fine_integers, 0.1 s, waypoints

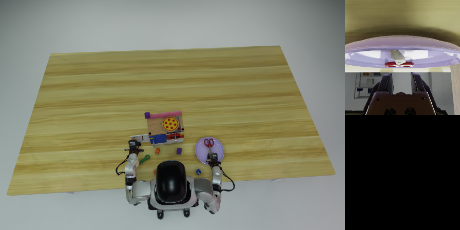R 244 -258 47, 87 3 -50, -3 100 0, 23. L 307 219 159, 86 7 -51, -10 99 -3, 13. Camera -110 -7 1299, 46 -1 -89, -4 -100 -1
24372,-25806,4686,-289,20908,210,2321,30668,21930,15880,-1279,21057,275,1292

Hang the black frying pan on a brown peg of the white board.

24425,-25819,4620,-271,20962,307,2285,31244,22026,15346,-1271,21057,252,0
